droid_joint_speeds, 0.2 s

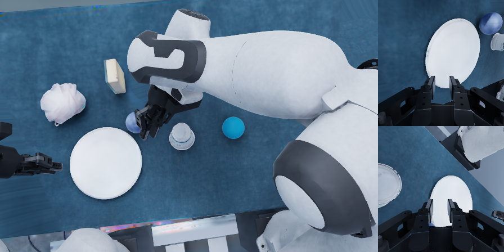R joints 13 17 16 -131 42 120 106, 326 84 115, -55 44 -72, -26 72 64, 24. L joints 52 -3 -17 -156 -29 122 12, 272 345 106, -11 -57 -81, 6 -82 57, 24. Camera 125 10 994, 22 -3 -97, -15 -99 0

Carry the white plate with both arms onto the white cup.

[0.00, 0.12, 0.00, 0.03, 0.07, 0.04, -0.01, 0.72, 0.05, 0.07, 0.06, -0.01, -0.06, 0.03, 0.06, 0.72]
